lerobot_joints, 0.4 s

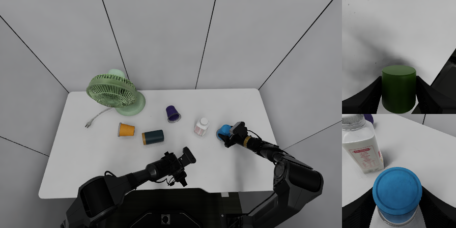R joints -23 117 -52 -89 -43 39, 419 -315 58, 61 49 -62, 63 -78 1, 61. L joints -59 120 -81 3 46 0, 230 -62 45, 8 -14 -99, -86 -50 0, 51. Camera 79 -19 885, 47 -2 -88, -1 -100 2
{"right_j1.pos": -22.8, "right_j2.pos": 117.1, "right_j3.pos": -52.1, "right_j4.pos": -89.0, "right_j5.pos": -42.6, "right_j6.pos": 39.0, "right_grip.pos": 61, "left_j1.pos": -59.3, "left_j2.pos": 120.4, "left_j3.pos": -81.4, "left_j4.pos": 2.5, "left_j5.pos": 46.3, "left_j6.pos": 0.0, "left_grip.pos": 51}

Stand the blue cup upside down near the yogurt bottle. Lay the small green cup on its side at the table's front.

{"right_j1.pos": -23.0, "right_j2.pos": 119.4, "right_j3.pos": -51.8, "right_j4.pos": -87.3, "right_j5.pos": -44.9, "right_j6.pos": 36.9, "right_grip.pos": 60, "left_j1.pos": -59.5, "left_j2.pos": 121.9, "left_j3.pos": -80.3, "left_j4.pos": 2.5, "left_j5.pos": 43.7, "left_j6.pos": -0.2, "left_grip.pos": 50}
